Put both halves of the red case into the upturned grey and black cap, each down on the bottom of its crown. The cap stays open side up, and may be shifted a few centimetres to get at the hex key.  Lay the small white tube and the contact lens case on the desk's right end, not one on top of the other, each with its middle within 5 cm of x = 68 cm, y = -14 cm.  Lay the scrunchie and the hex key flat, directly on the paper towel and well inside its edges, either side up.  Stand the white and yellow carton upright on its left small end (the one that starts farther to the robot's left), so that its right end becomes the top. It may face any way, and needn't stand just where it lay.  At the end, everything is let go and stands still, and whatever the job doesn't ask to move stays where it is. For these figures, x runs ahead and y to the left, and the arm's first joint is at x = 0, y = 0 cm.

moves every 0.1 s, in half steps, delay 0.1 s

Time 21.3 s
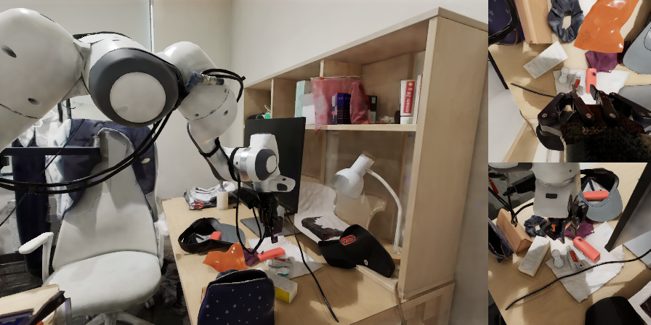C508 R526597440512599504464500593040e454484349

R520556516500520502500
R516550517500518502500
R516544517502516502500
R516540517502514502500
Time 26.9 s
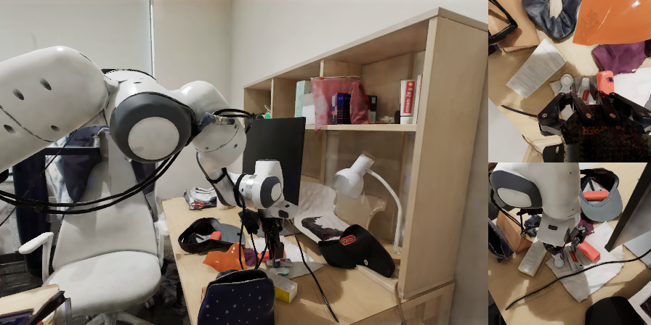C508 R528616440511599502477500597040e458497354

R513524512
R511524512
R510524510
R510524510
R510506510
R510488510
R512488510502500500492
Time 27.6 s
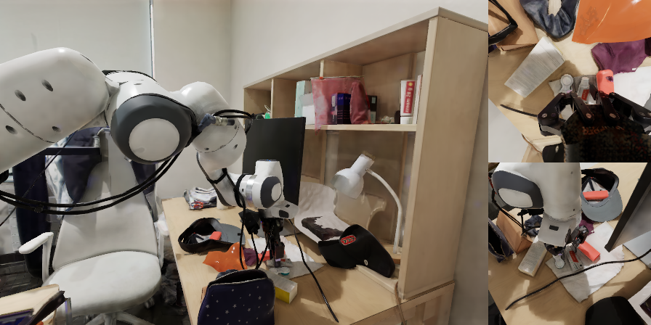C508 R529616440511599502477500597040e458497354

R512488510500500500492
R510490510500498500494
R508492509
R506502507
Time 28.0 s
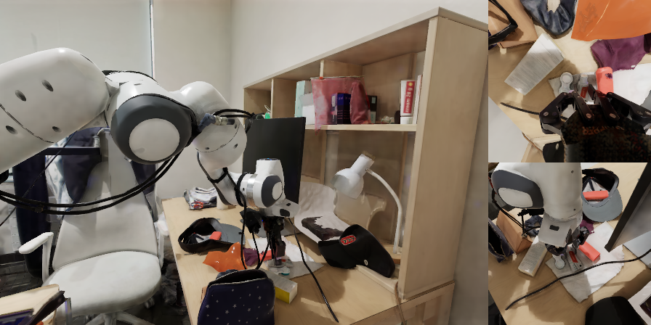C508 R530615441512599503478500597032e458497354

R503510505
R505514505
R505516505
R508516507
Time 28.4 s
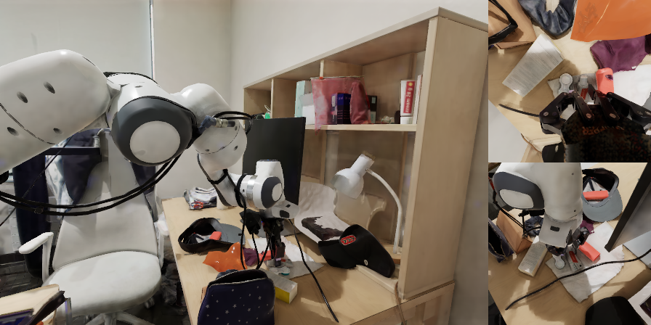C508 R529617441511599503478500597032e458498355

R510516506
R510510506
R510504506
R510500508
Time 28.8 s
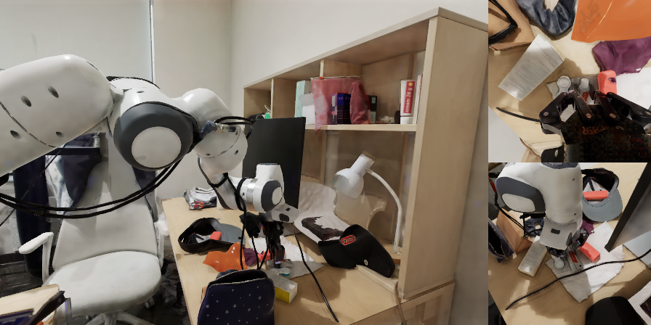C508 R529620441511599502478500597032e459500355

R510498508
R510498508
R510498506
R510498506
R507500505
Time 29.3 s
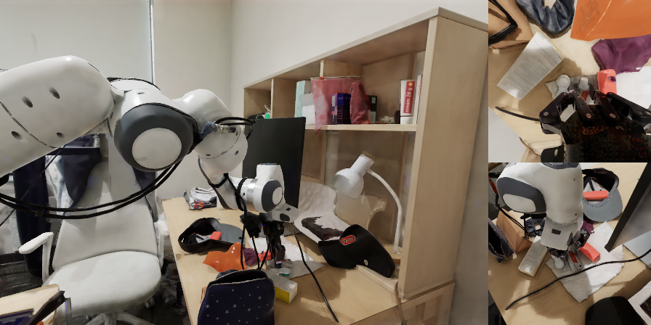C508 R530619441511599502478500597032e459500355

R504500501
hold
hold
hold
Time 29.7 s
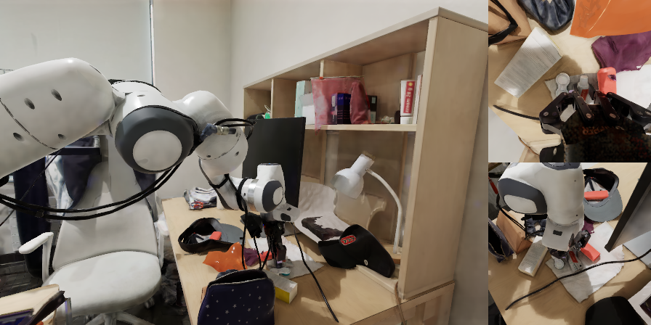C508 R531619442512599503477500597032e459501356

hold
hold
R498498498500502502468
R498498498500502502468
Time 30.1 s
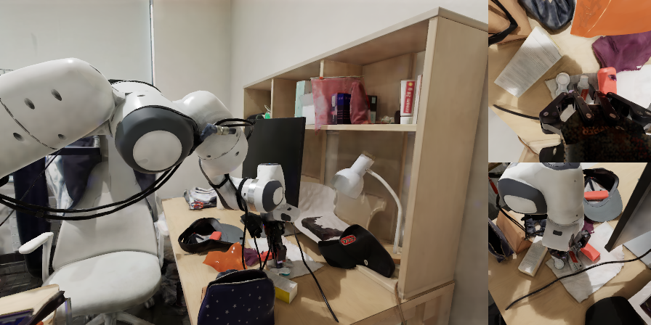C508 R531619442512599503476500597029e459501356

R498500498500502502471
R496500499500502502471
R496500499500502502471
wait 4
R498458498500500500490
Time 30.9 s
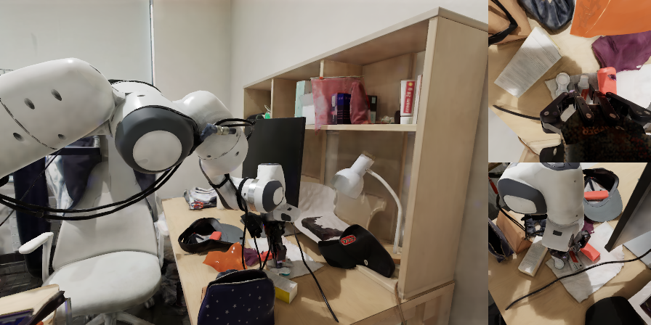C508 R531619442511599503477500597028e459501355

R498418498500498500490
R504390471498492500490
R510372441496484501490
R511400410496482501490
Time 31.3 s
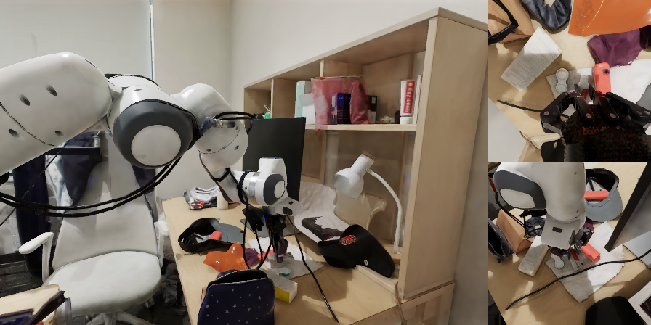C508 R533610441511599504476499597028e458496352

R507434390497480503490
R501468383497482503490
R491486412497484503490
R493490420498486500490
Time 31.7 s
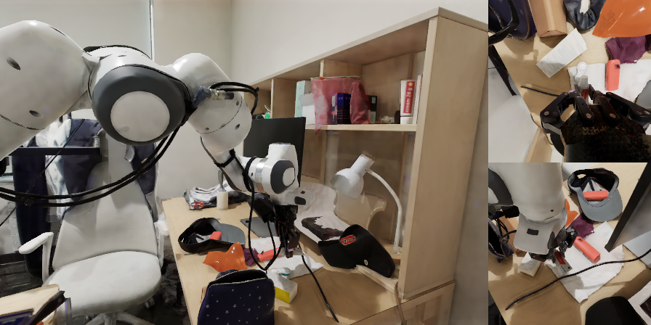C508 R537603426509600503469500595028e458489344

R496488423500484500490
R502484414502484498490
R501480430502486498490
R502480424502488498490
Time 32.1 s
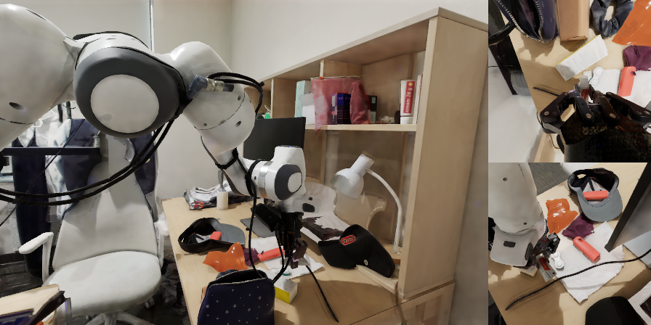C508 R539604415508600503464500593028e459486337

R502480422502486498490
R504482415502484498490
R502482432502486498490
R503490430502486498490
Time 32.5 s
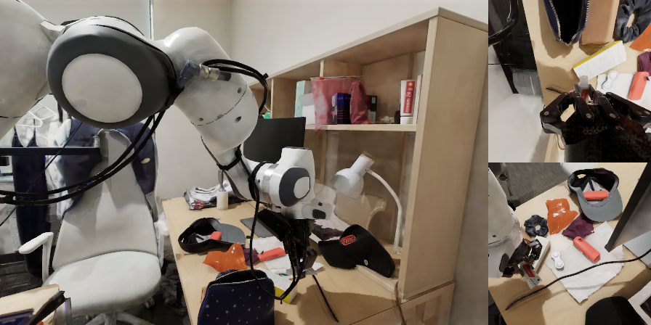C508 R541604403507600503460500592028e459483331

R503500428502484498490
R506508423502482498490
R503504440502486498490
R500518463501488496490
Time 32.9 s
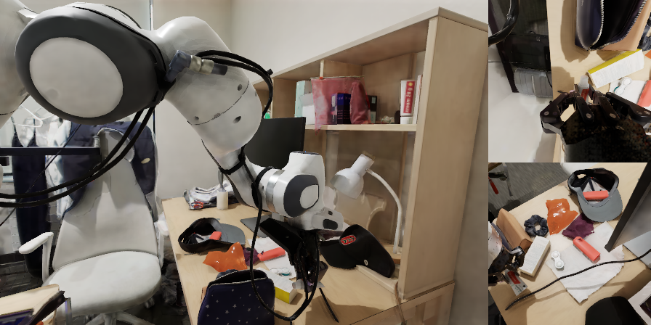C508 R543606392505600503455500589028e459483325

R497530488501490496490
R495540503501490496490
R500544508501490496490
R506540507501492494490
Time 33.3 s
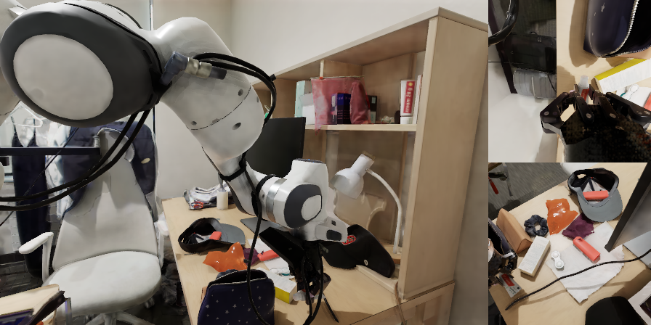C508 R541611389504600504453498588028e460484324

R509534504500492492490
R513526503500492492490
R515520505500492492490
R515516505500494492490
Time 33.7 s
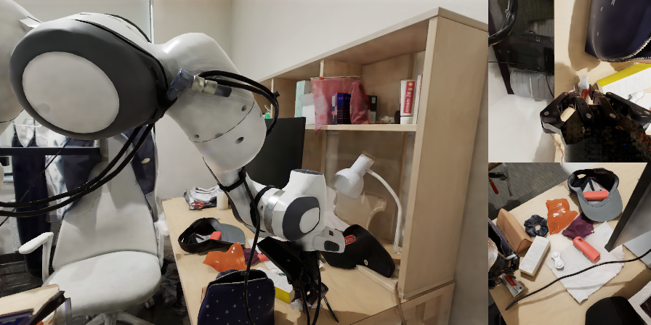C508 R540616389504600504452498588028e461487324

R516516507500494492490
R516516507500494492490
R518512506498494492490
R518508506498496492490
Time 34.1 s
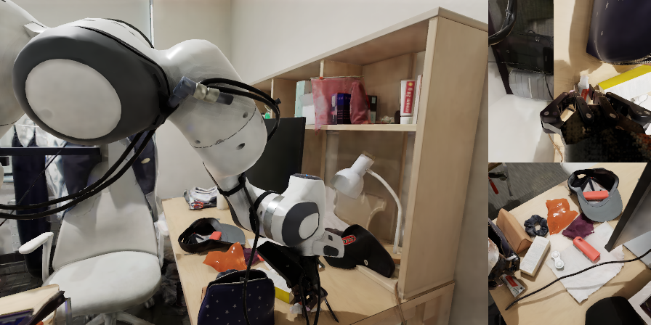C508 R540619389504600504451498587028e462488324

R518502508500496492490
R518500508500496492490
R518500506500496492490
R518500506498496492490
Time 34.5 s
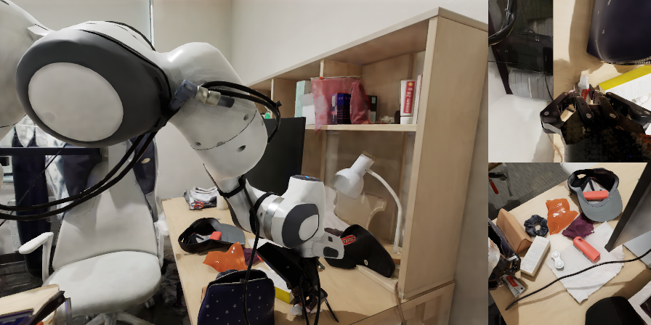C508 R541619389505600504451498587028e462488324

R513500505499496494490
R509500504
R505500503
hold
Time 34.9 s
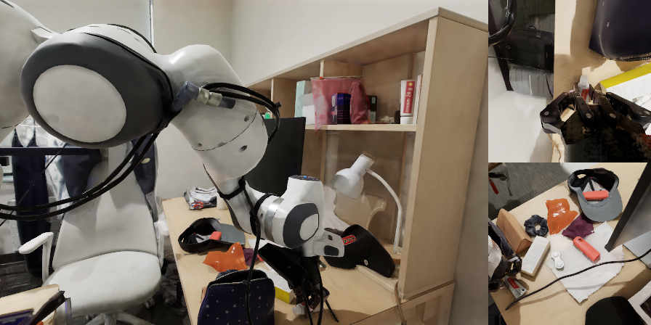C508 R542619390507600504449500586028e462489325

hold
hold
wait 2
R500500500500502500514
R500500500500502500510
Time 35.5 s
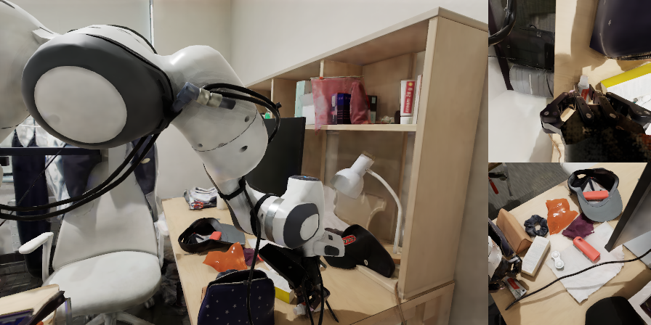C508 R542619390507600504449500586028e462489325

R500500500500502500510
hold
hold
hold
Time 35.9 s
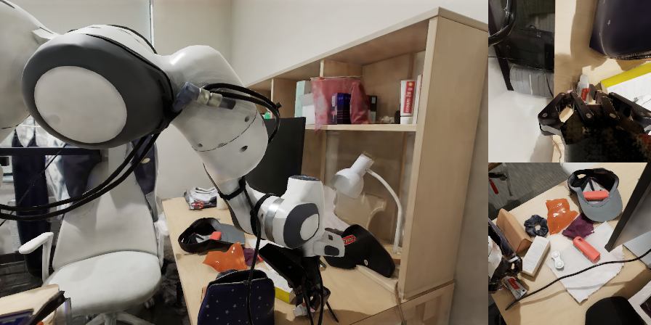C508 R542619390507600504450500586038e462489325

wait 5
R498464500
R498430500
R494396511500510502500
R484370520498518502500
R470390541497524505500
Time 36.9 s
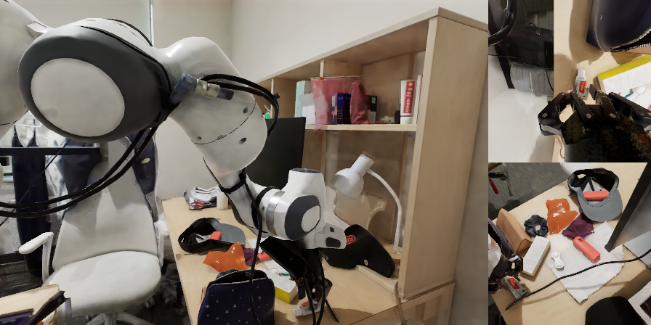C508 R545610393509599505453499588038e460486326

R455420559497526505500
R449454566497524507500
R445478575497524507500
R449490576497522507500
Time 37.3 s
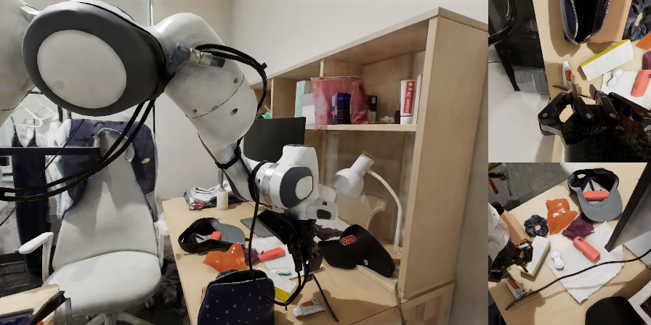C508 R542601403510599505462499593038e457481330

R460490570495522505500
R464492571495522505505
R469496572497522505505
R472500568497522507500
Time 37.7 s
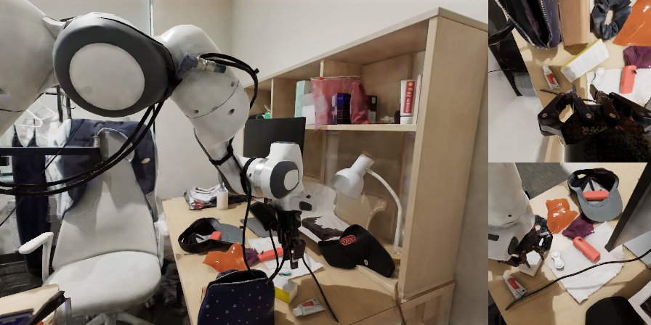C508 R535600417510599503473500596043e456481338

R478502550499518506500
R485514536499516506500
R489524525499514506500
R490528519497512507500
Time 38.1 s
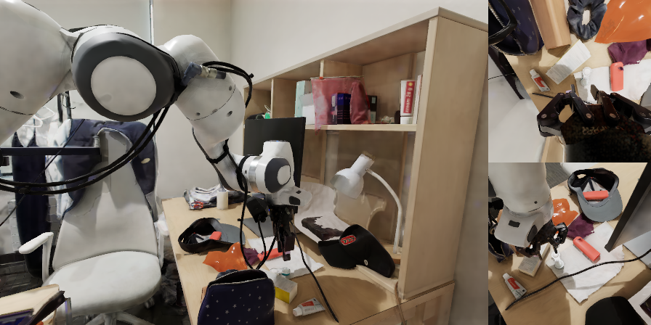C508 R533601424511599502481500598043e456483343

R490528519497510507500
R491524516499510506500
R493518514499508506500
R492516512499508506500
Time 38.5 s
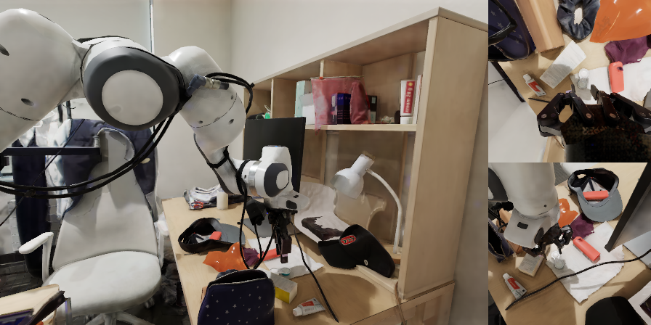C508 R532605427510599502485500599043e456486346

R492514512499508504500
R492516512497506505500
R491512508497504505500
R493508504499504504500
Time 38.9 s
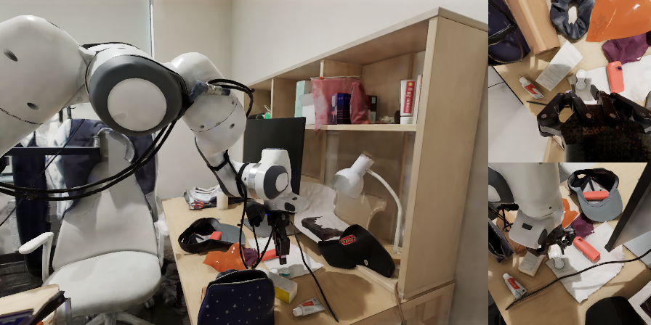C508 R532607429510599502488500599043e457487347

R494504499499502504500
R495500497
R497500497
R495500497
R495502497
R493502497
